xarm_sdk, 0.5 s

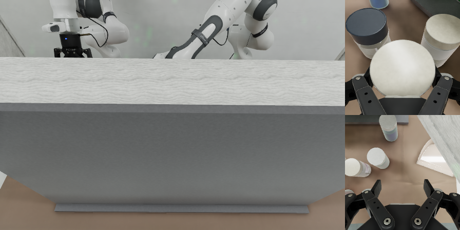R 375 -447 274, 47 0 -88, 0 -100 1, 87. L 486 116 117, 42 68 -60, 84 -54 -1, 78. Camera 1055 -30 879, -60 0 -80, -1 100 1
right.set_servo_cartesian([374.6, -447.1, 274.0, 179.6, -28.0, 0.3])
right.set_gripper_position(843)
left.set_servo_cartesian([486.2, 116.5, 116.8, -179.1, -53.0, 56.9])
left.set_gripper_position(756)

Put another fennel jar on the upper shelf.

right.set_servo_cartesian([374.3, -447.1, 274.6, 179.6, -28.0, 0.4])
right.set_gripper_position(850)
left.set_servo_cartesian([538.9, 96.1, 277.7, -179.4, -52.8, 36.8])
left.set_gripper_position(361)
